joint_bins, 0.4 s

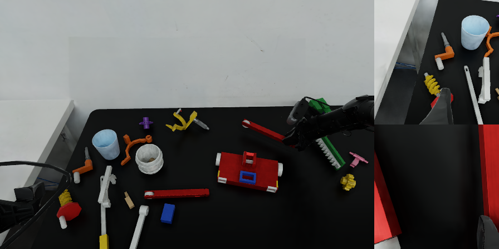R joints -10 131 -85 48 43 -101, 485 -272 52, 33 44 -84, 81 -58 1, 18. L joints 9 31 -31 0 42 -2, 200 323 289, 78 11 -62, 14 -99 0, 70. Camera 20 25 635, 68 3 -73, -1 -100 -4

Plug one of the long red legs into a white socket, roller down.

128 128 128 128 128 128 0 128 128 128 128 128 128 177
